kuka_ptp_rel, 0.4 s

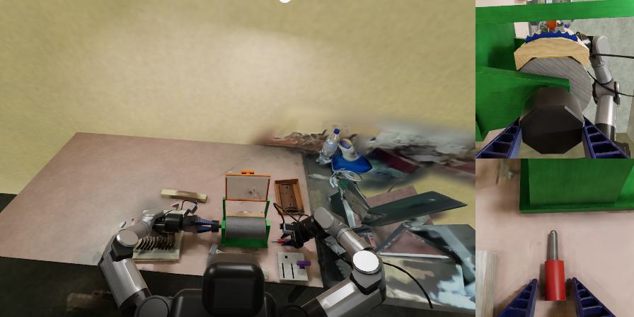R joints 79 -131 -72 -88 33 -62 -1, 383 -267 15, 1 59 -81, 100 -1 0, 35. L joints 94 156 68 -71 34 -77 -45, 407 73 105, 0 -100 0, -4 0 100, 54. Camera -91 -22 1077, 70 -1 -71, 2 -100 3

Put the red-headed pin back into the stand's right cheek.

R: PTP_REL {A1 0.11, A2 -0.10, A3 0.02, A4 0.46, A5 -0.34, A6 -0.26, A7 -0.32}
R: GRIP(1.4)
L: GRIP(29.6)
